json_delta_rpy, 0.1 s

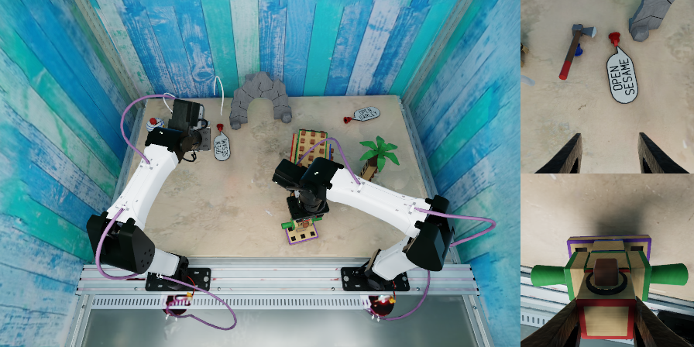R 153 -82 154, 2 2 -100, 24 -97 -2, 31. L 382 233 230, 63 -1 -78, -2 -100 -1, 38. Camera -152 25 943, 49 2 -87, 0 -100 -2

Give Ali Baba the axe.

{"right": {"grip": 0.00}, "left": {"position": {"x": 12.3, "y": 7.1, "z": -1.2}, "rotation": {"roll": 0.4, "pitch": 0.9, "yaw": 0.0}}}
